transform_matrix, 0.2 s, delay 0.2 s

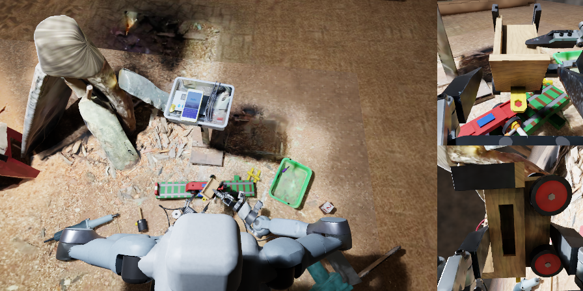R 328 -4 285, 57 82 0, 28 -20 -94, 57. L 280 54 308, 81 -57 -17, -58 -82 0, 74. Camera 25 -30 1568, 40 1 -92, 3 -100 0
right matrix: 0.770 0.279 0.574 0.328 -0.540 -0.196 0.819 -0.004 0.341 -0.940 0.000 0.285; gripper: 0.057
left matrix: 0.142 -0.575 0.806 0.280 -0.102 -0.818 -0.566 0.054 0.985 -0.002 -0.175 0.308; gripper: 0.074

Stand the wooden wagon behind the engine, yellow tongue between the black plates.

right matrix: 0.770 0.278 0.574 0.328 -0.540 -0.196 0.819 -0.004 0.340 -0.940 -0.001 0.285; gripper: 0.015
left matrix: 0.137 -0.575 0.807 0.291 -0.103 -0.818 -0.566 0.048 0.985 -0.005 -0.171 0.307; gripper: 0.075
